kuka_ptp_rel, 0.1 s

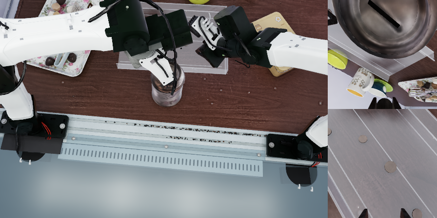R joints 50 94 54 -11 -1 -10, 270 -86 80, 39 48 -78, 84 -54 9, 35. L joints -72 104 99 -72 -27 75, 194 62 194, 49 -3 -87, -51 80 -32, 17. Camera -166 5 817, 30 1 -95, 9 -100 2

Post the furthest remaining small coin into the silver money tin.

R: PTP_REL {A1 -0.21, A2 2.63, A3 0.96, A4 1.66, A5 -0.06, A6 0.04}
R: GRIP(35.4)
L: PTP_REL {A1 -1.75, A2 1.90, A3 2.69, A4 -2.04, A5 -1.54, A6 3.08}
L: GRIP(13.4)
